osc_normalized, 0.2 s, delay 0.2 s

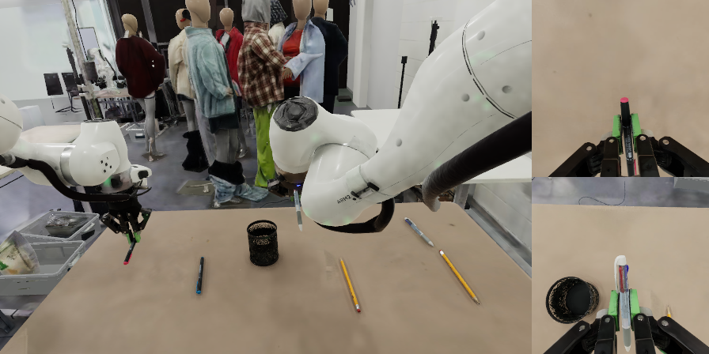R 544 -101 196, 62 -1 -78, 6 -100 6, 9. L 556 360 69, 0 0 -100, 17 -99 0, 9. Camera -148 -82 579, 90 7 -43, 5 -100 -7

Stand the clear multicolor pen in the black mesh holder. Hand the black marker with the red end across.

[0.033, 0.179, 0.027, 0.025, -0.194, -0.065, 1.00, 0.000, 0.000, 0.000, 0.000, 0.000, 0.000, 1.00]
